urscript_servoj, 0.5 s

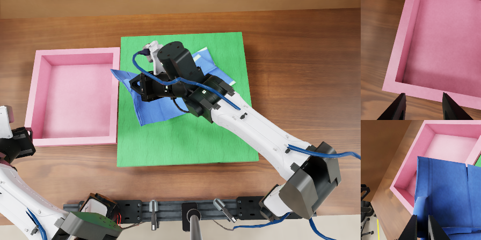R joints 43 97 83 -19 -25 36, 318 139 270, 27 83 -49, 47 -56 -68, 12. L joints 58 67 60 -54 27 39, 212 443 211, 62 12 -77, 19 -98 0, 32. Camera 18 18 885, 31 0 -95, -3 -100 -1
servoj([0.7469, 1.6971, 1.4569, -0.3319, -0.4431, 0.6292]) # right
rq_move(223) # right
servoj([1.0109, 1.1621, 1.0519, -0.9411, 0.4700, 0.6857]) # left
rq_move(166) # left

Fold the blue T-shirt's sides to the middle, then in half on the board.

servoj([0.4895, 1.6741, 1.4242, -0.4099, -0.7220, 0.5983]) # right
rq_move(255) # right
rq_move(165) # left
